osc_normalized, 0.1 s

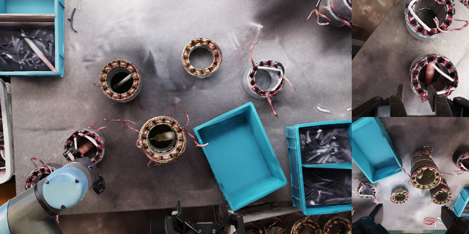R 373 -363 427, 49 -1 -87, 0 100 -1, 88. L 414 -96 165, 0 1 -100, 76 65 0, 40. Camera 560 -254 1158, -1 -8 -100, 0 -100 8

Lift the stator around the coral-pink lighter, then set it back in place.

[0.000, 0.000, 0.000, 0.000, 0.000, 0.000, -1.00, 0.000, 0.002, -0.069, 0.000, 0.000, 0.000, 0.10]
